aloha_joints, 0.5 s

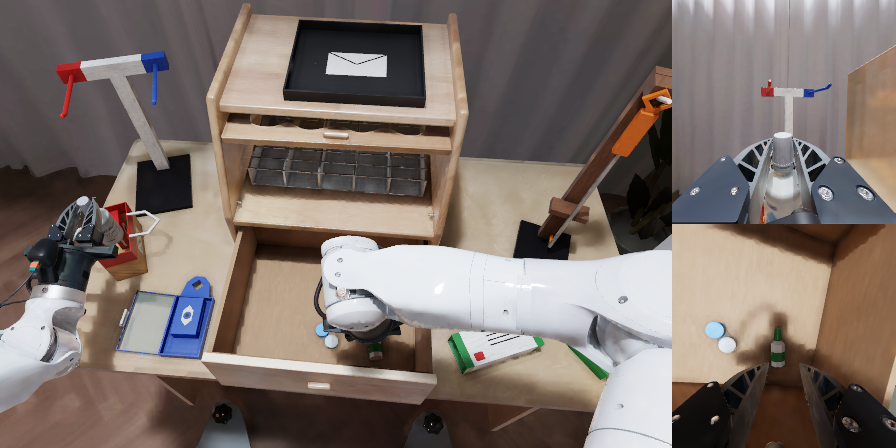R joints -5 -57 -17 -109 158 17 -81, 344 -100 85, 11 -16 -98, 11 -98 17, 38. L joints 35 -14 15 -89 -73 -56 27, 515 432 203, 99 5 13, 5 -100 0, 23. Camera 83 -40 821, 56 3 -83, 5 -100 0
[0.608, -0.250, 0.264, -1.558, -1.274, -0.972, 0.476, 0.27, -0.092, -0.995, -0.292, -1.911, 2.765, 0.290, -1.410, 0.43]

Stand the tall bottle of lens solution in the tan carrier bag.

[0.817, -0.376, 0.125, -1.380, -1.292, -1.025, 0.424, 0.00, -0.092, -0.995, -0.292, -1.911, 2.765, 0.290, -1.410, 0.44]
